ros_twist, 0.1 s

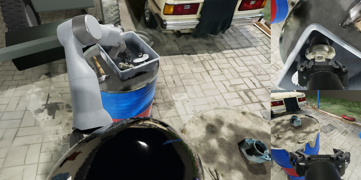R 297 -474 168, 77 30 -57, 36 -93 -1, 102. L 441 743 100, 34 20 -92, -51 86 0, 36. Camera -20 -39 866, 37 54 -75, 83 -56 0

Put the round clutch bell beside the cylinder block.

right_twist: {linear: {x: 0.000, y: 0.000, z: 0.000}, angular: {x: 0.00, y: 0.00, z: 0.00}}
right_gripper: {position: 0.102}
left_twist: {linear: {x: 0.011, y: 0.002, z: -0.009}, angular: {x: 0.00, y: 0.00, z: 0.00}}
left_gripper: {position: 0.036}
